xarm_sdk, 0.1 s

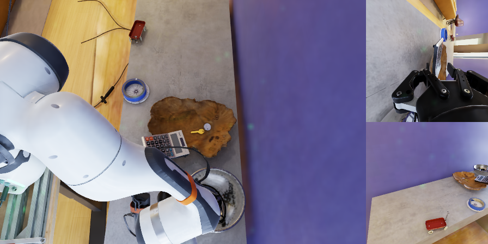R 452 -51 95, -11 86 -50, 11 51 85, 52. Camera 492 -321 937, 3 45 -89, 100 -7 0
arm.set_servo_cartesian([452.5, -51.1, 94.7, 120.4, -8.6, -177.6])
arm.set_gripper_position(505)

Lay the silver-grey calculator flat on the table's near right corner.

arm.set_servo_cartesian([451.9, -40.2, 94.7, 121.6, -10.1, -178.8])
arm.set_gripper_position(504)
